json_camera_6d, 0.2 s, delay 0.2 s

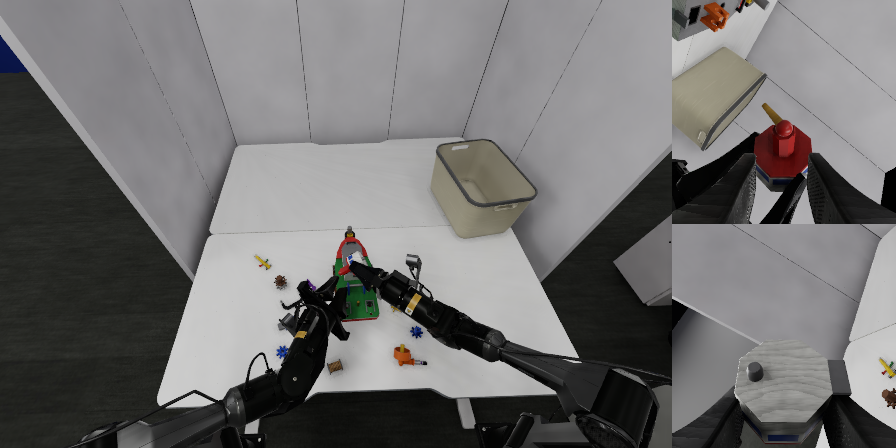R 53 102 696, -78 -46 42, 33 26 91, 46. L 2 140 671, 38 -59 71, -53 -77 -36, 30. Camera 929, -3 -65 -76
{"right": {"position": [0.053, 0.102, 0.696], "rotation": [0.526, -0.849, 0.052, 0.334, 0.263, 0.905], "gripper": 0.046}, "left": {"position": [0.002, 0.140, 0.671], "rotation": [-0.758, 0.239, 0.607, -0.530, -0.768, -0.359], "gripper": 0.030}}

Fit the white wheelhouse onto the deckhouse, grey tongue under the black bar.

{"right": {"position": [0.053, 0.102, 0.694], "rotation": [0.526, -0.849, 0.049, 0.334, 0.259, 0.907], "gripper": 0.001}, "left": {"position": [0.004, 0.138, 0.673], "rotation": [-0.758, 0.242, 0.606, -0.532, -0.767, -0.358], "gripper": 0.031}}
